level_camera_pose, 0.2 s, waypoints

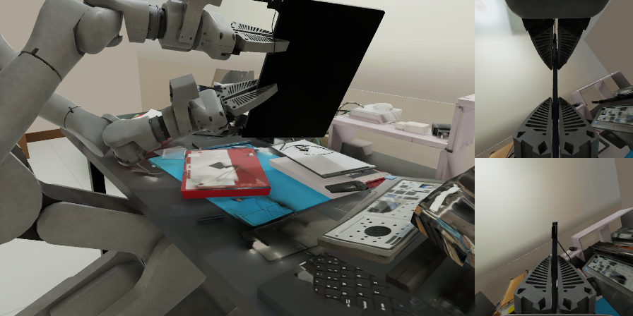R 85 42 787, 90 16 40, 32 40 -86, 13. L 70 135 826, 93 -33 17, 30 41 -86, 14. Camera 356, 0 34 94, 100 0 0
R521510447590516540532540414013 L517534457593467517530541414014

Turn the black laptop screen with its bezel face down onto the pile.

R521510460592521533532505406000 L520535461590467529532505405000
